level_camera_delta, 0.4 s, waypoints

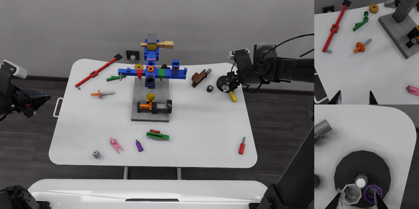R 312 640 464, -14 87 48, 96 1 27, 32. L -316 513 305, 53 60 59, 82 -21 -52, 30. Camera 700, 3 88 48, 100 -3 0

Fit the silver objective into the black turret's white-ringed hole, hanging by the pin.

R503501501501500499499 L500500500500500499501
